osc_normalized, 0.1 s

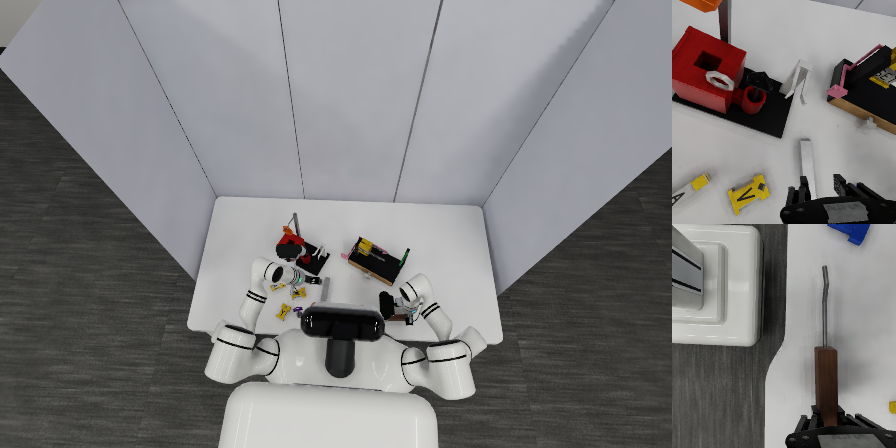R 253 -243 39, 2 -11 -99, 100 7 1, 20. L 337 112 123, 25 -33 -91, -9 -94 32, 34. Camera -151 -2 1458, 48 3 -88, 7 -100 0

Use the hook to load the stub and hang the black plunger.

[0.010, 0.081, 0.049, 0.123, 0.001, -0.155, 0.76, -0.032, -0.016, 0.035, -0.218, -0.018, 0.144, -0.10]
